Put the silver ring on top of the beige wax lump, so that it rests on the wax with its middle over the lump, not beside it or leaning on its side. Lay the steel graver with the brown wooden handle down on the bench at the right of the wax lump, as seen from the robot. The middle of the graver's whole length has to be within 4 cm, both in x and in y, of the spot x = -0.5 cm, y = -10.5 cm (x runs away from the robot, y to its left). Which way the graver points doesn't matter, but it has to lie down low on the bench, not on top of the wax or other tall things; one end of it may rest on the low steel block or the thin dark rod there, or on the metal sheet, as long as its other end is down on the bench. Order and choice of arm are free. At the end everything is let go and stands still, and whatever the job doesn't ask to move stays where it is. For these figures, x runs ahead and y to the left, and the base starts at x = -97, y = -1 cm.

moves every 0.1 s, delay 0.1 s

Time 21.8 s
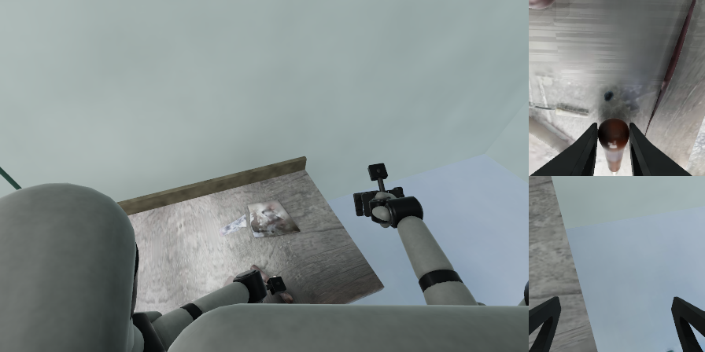C546 R586659384513569571598479502089e575602269 L490710319500600500537500407030e455600271

hold
hold
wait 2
L500488500
L500475500
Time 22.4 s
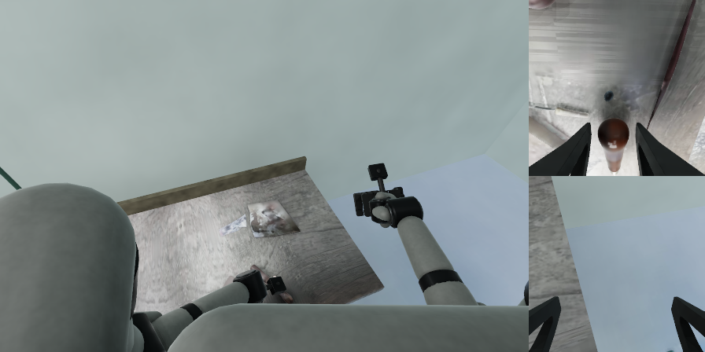C546 R586659384513569571598479502089e575602269 L490709319500600500537500407035e453599270

L493466496500497500500
L482463494499493501500
L470478489499488501500
L465494485499484500500
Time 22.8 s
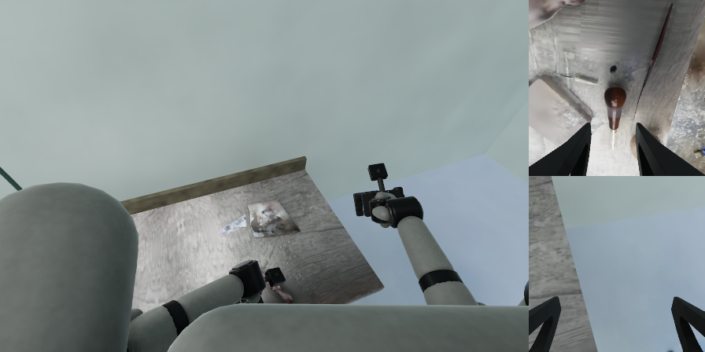C546 R586659384513569571598479502089e575602269 L488696319501600501544501410035e446597267

L462502480498482501500
L465503474497482501500
L470501479498482499500
L469501481499483499500
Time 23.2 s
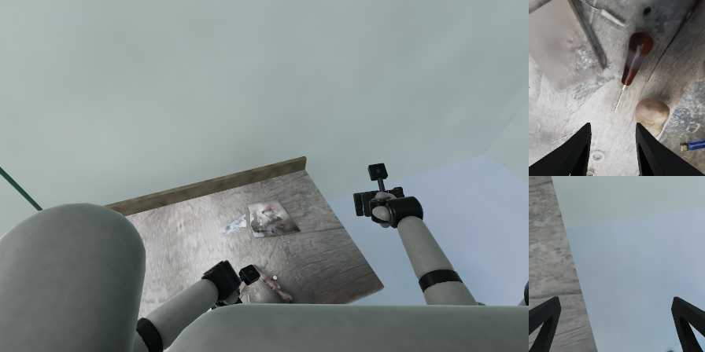C546 R586659384513569571598479502089e575602269 L471695314501600501568501426035e440598255

L467501480499483500500
L469501478498482500500
L470501479498482499500
L471501480498483499500
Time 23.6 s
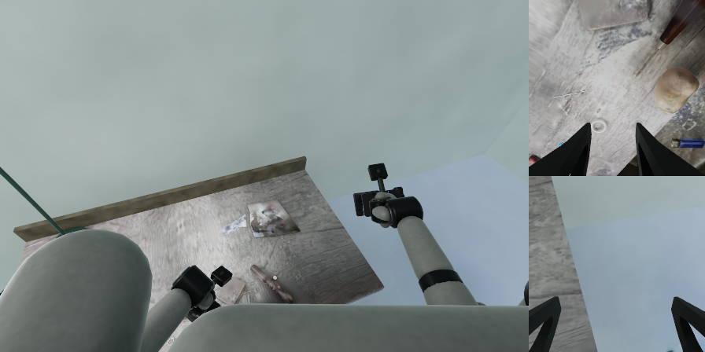C546 R586659384513569571598479502089e575602269 L457695308500600502585501447035e438599244

L470501480498483500500
L471500481499482499500
L475502483499484499500
L483503486499487498500
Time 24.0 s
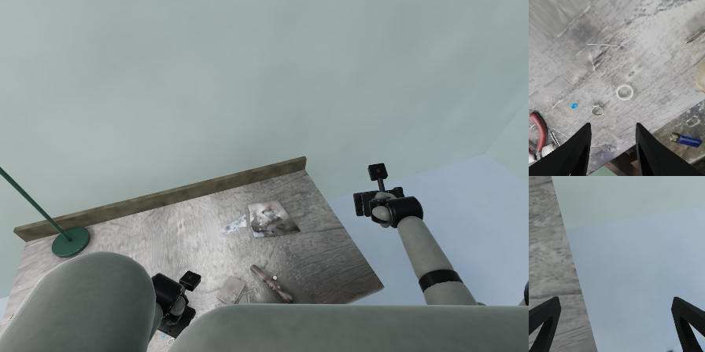C546 R586659384513569571598479502089e575602269 L441694302498600501595502469035e439600236

L489504489499489497500
L494503493499493498500
L500508495499496499500
L503512496499497498500
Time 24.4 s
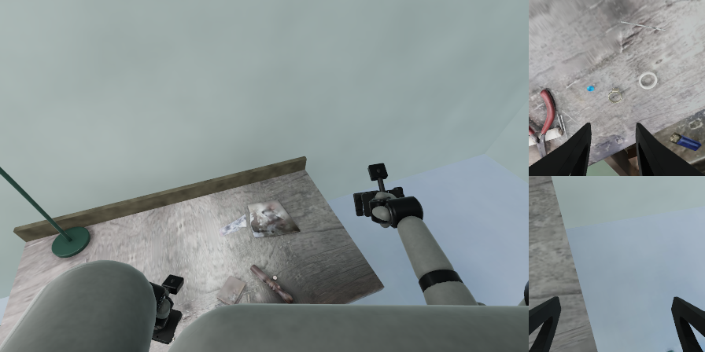C546 R586659384513569571598479502089e575602269 L437695300499600501598501478035e441601233

L500512498
L501509500
L502507503501499499500
L503507501
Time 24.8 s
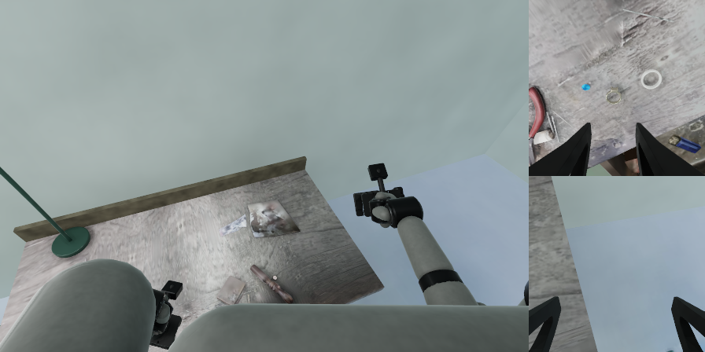C546 R586659384513569571598479502089e575602269 L437700298500600500598500481035e443602234

L501508500
L499507500500499500500
L501504501
L502501502
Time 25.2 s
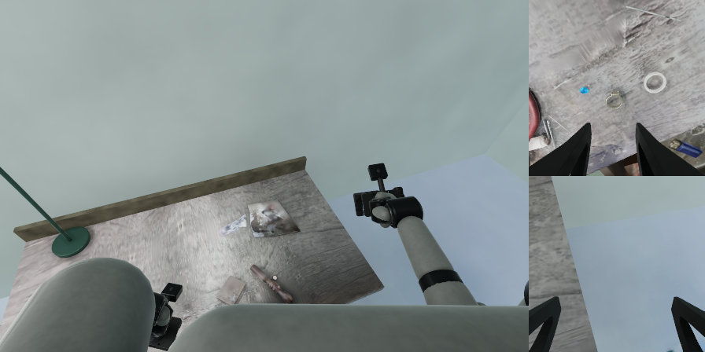C546 R586659384513569571598479502089e575602269 L437702298500600500598500482035e444603235

L502501503
L501501502
L502500501
hold
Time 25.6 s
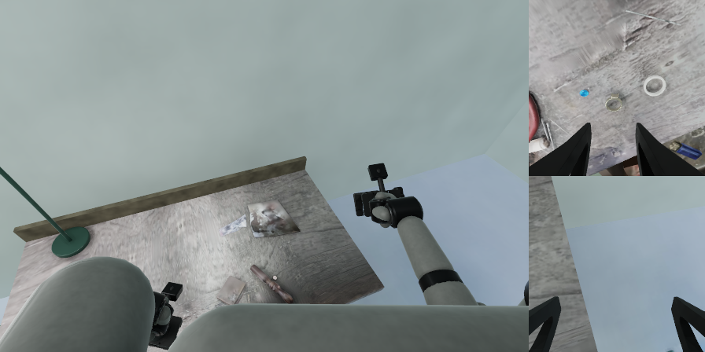C546 R586659384513569571598479502089e575602269 L436702298500600500598500482035e444603236

hold
L501511501499500500496
L500521502
L500523503
L499519504
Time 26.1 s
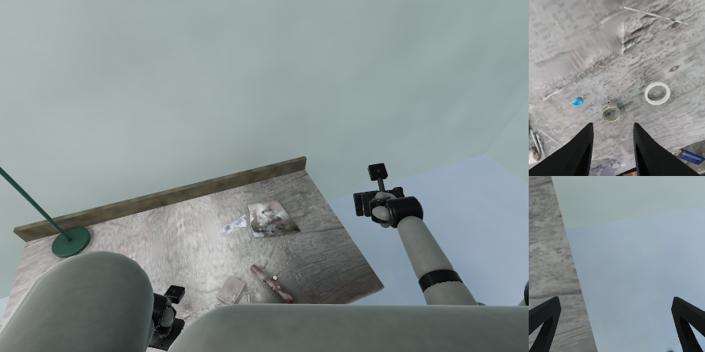C546 R586659384513569571598479502089e575602269 L437709298500600499598500482032e445604239

L499511504
L500504502
L500501502501500500495
L500501501500500500495
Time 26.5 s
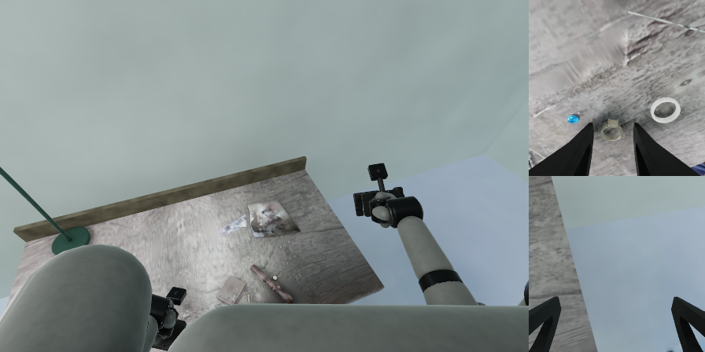C546 R586659384513569571598479502089e575602269 L437712299500600500598500482029e447605241

L499501500500499500490
L499500500500500500490
L499500500500500500490
L499500500500500500491
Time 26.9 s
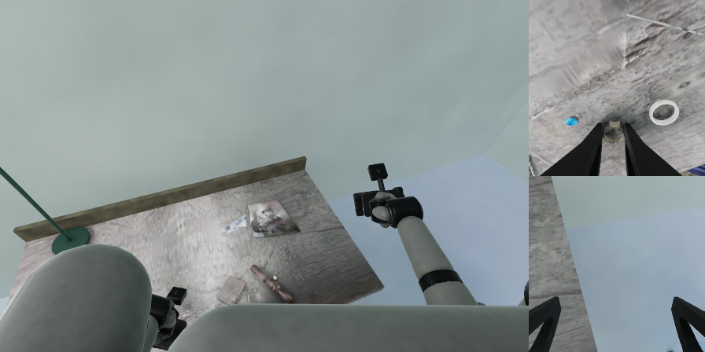C546 R586659384513569571598479502089e575602269 L437712299500600500598499482017e447605241

L499500500500500500492
L499500500500500500492
L500500500500500500495
L500500500500500500505
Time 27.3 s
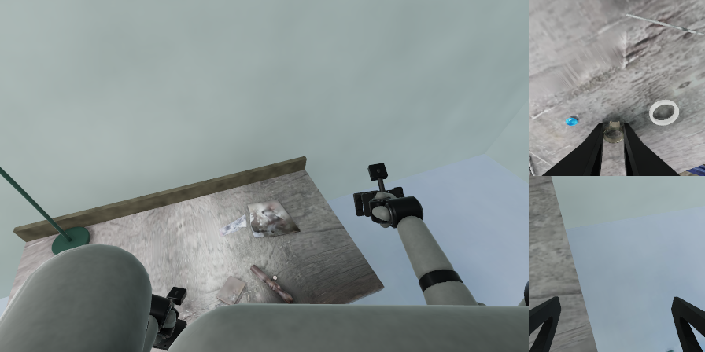C546 R586659384513569571598479502089e575602269 L437712299500600500598499482016e447604241

L500486500
L500471500
L512463501500502500500
L524465497500504500500
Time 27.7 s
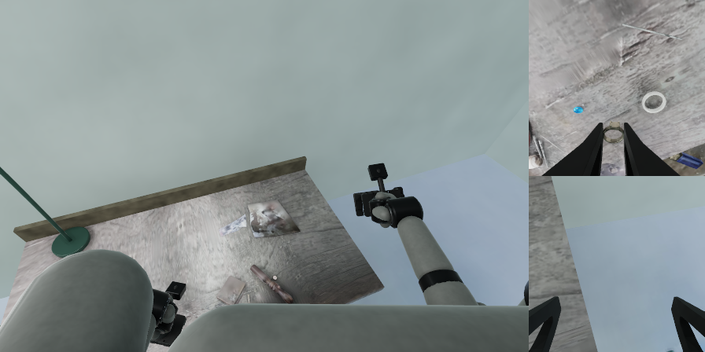C546 R586659384513569571598479502089e575602269 L438702301499600501598501481016e445604237

L537481495499506499500
L540496494499506499500
L537500496499506500500
L524498501500504500500
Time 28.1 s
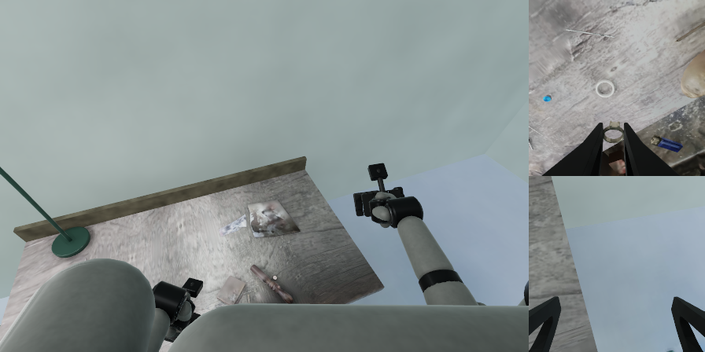C546 R586659384513569571598479502089e575602269 L452697299500600499596500473016e446604234

L526499502500504499500
L526498504501504501500
L533499502500505500500
L528499502500504499500
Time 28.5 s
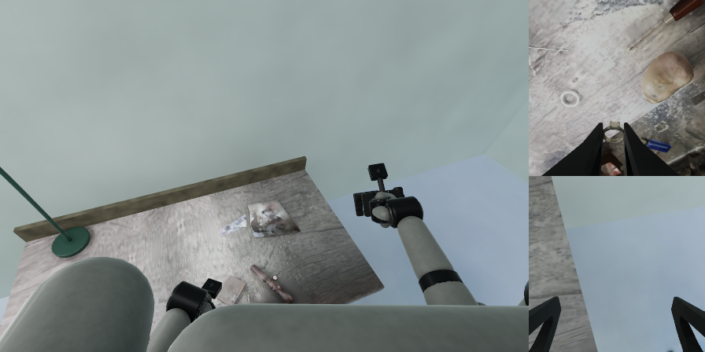C546 R586659384513569571598479502089e575602269 L464697298501600499594499466016e449605235

L513499503
L507503503
L509506501500501501500
L513507500
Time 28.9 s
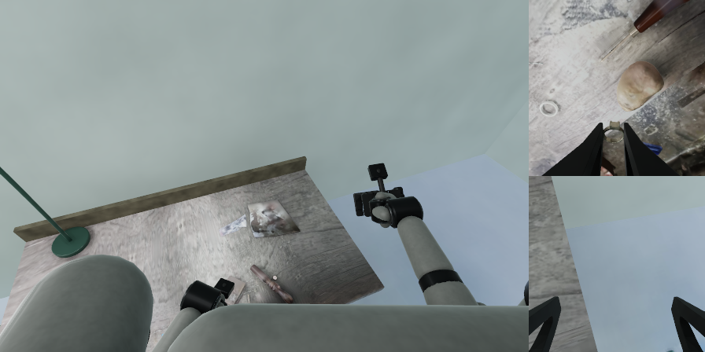C546 R586659384513569571598479502089e575602269 L469698299500600499593499464016e452606236

L512505501
L508504502
L508504502501501500500e500501505
L508504502e499500506
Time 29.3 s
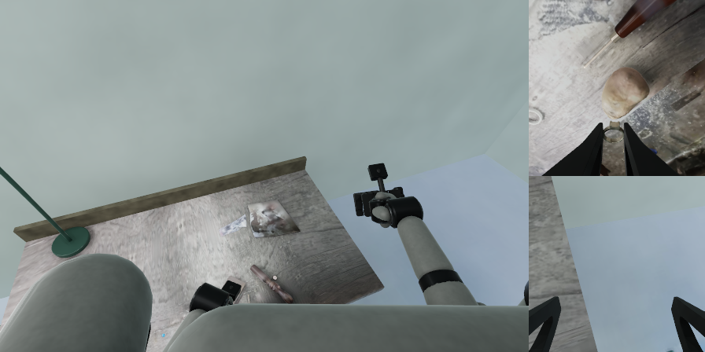C546 R586659384513569571598479502089e575602269 L472700299500600500593500463016e454607237

L507503501
L505503500500501500500
L505502499
L503501501
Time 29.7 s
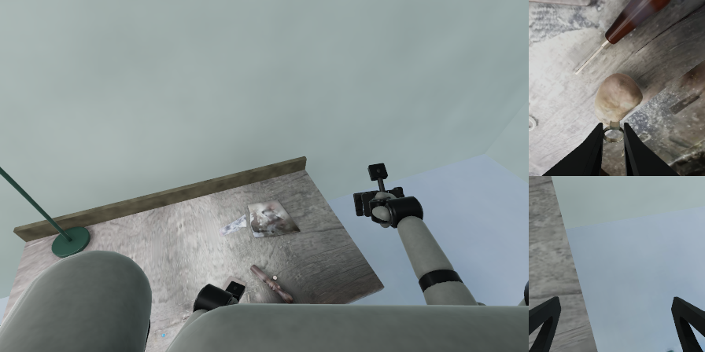C546 R586659384513569571598479502089e575602269 L474701299500600500593500462016e454607238

hold
hold
L502500501
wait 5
L502504503
L502507505
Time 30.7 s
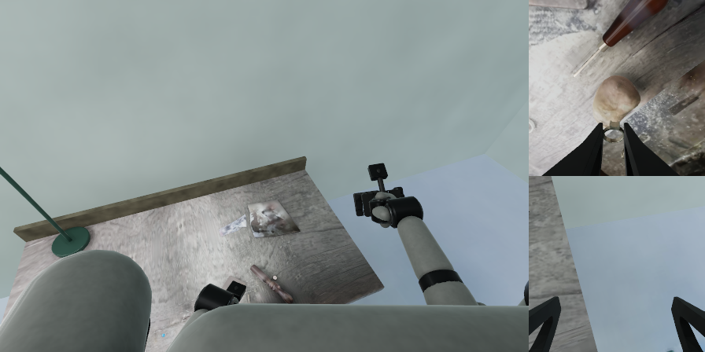C546 R586659384513569571598479502089e575602269 L474702300500600500593500462016e454607239

L503506506
L501504506
L501505504
L500506501
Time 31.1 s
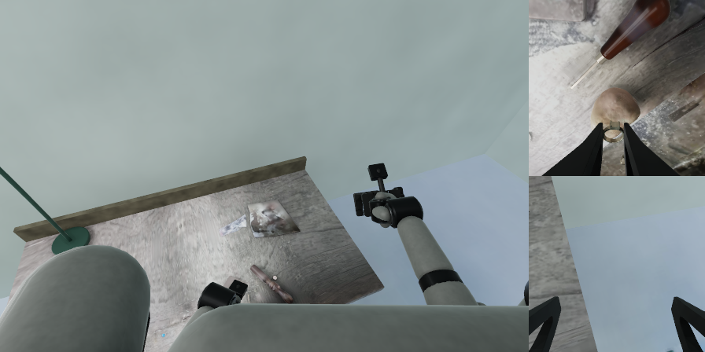C546 R586659384513569571598479502089e575602269 L475704302500600500593500462016e455607241

L500507501
L500505501
L500503501
L501502501
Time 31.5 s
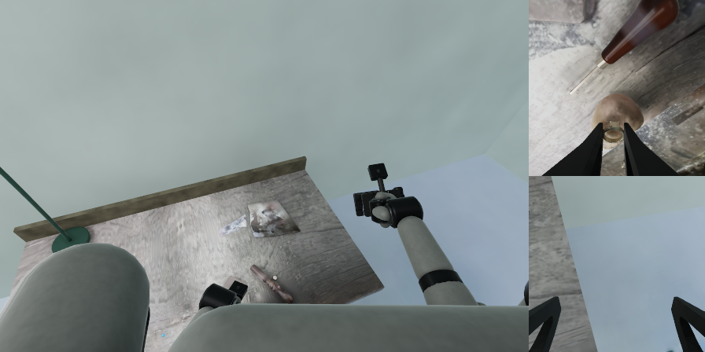C546 R586659384513569571598479502089e575602269 L475706302500600500593500462016e456608242

L500501500499500500517
L501501500499500500517
L501500500500500500511
hold
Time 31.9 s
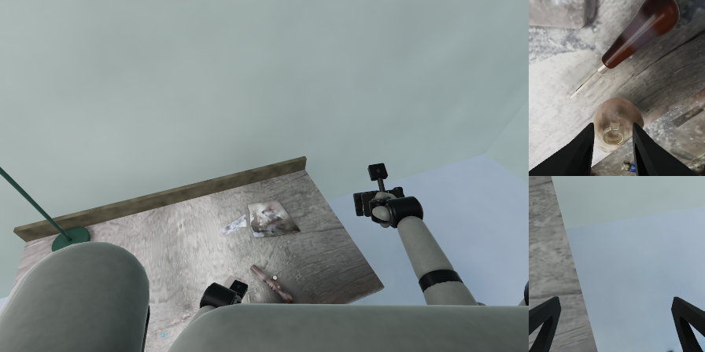C546 R586659384513569571598479502089e575602269 L475706302500600500593500462031e456608243

hold
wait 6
L499492500
L499484500
L499472500500500500521
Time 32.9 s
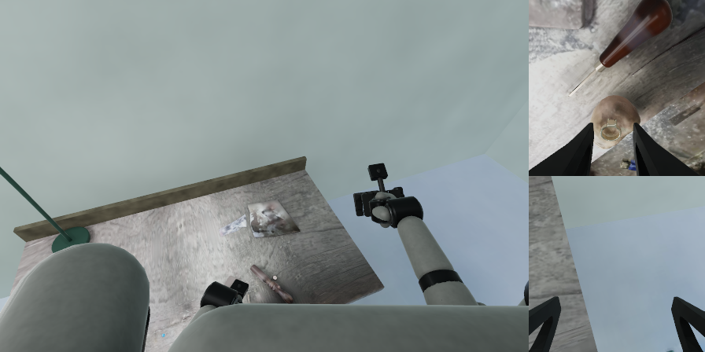C546 R586659384513569571598479502089e575602269 L476703303500600501593500462031e456607241

L498466498499500500521
L497468499500500500530
L496474499500500501520
L497487497500500501510
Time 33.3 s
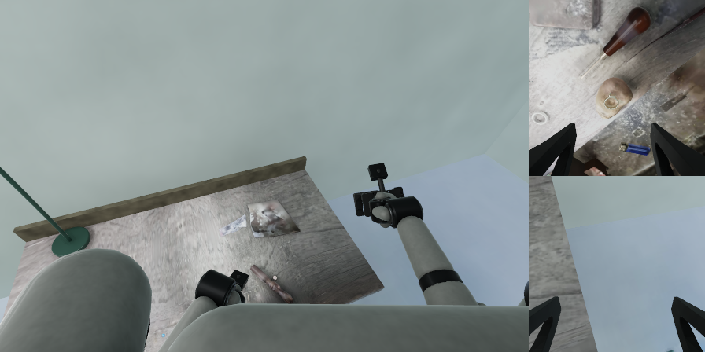C546 R586659384513569571598479502089e575602269 L476690303501600500593500462068e453606238

L499497498
L498501499
L498501500
L498501500
